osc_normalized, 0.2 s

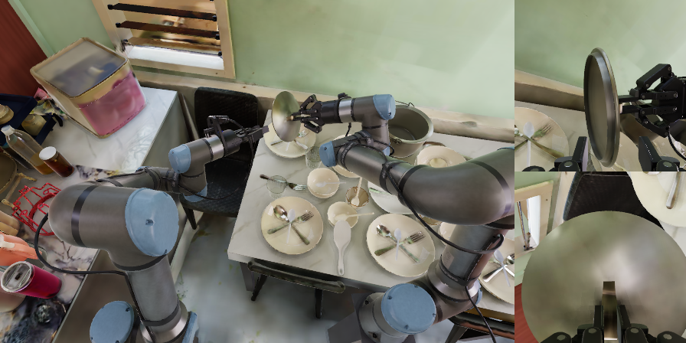R 628 -163 296, 41 76 -51, -59 -20 -78, 14. L 563 -35 312, 55 -81 -22, -59 -56 58, 47. Camera -118 -6 1075, 56 -1 -83, -5 -100 -3

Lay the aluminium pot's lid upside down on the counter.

[0.000, 0.000, 0.000, 0.000, 0.000, 0.000, 0.90, 0.029, -0.046, -0.009, 0.000, 0.000, 0.000, -0.06]
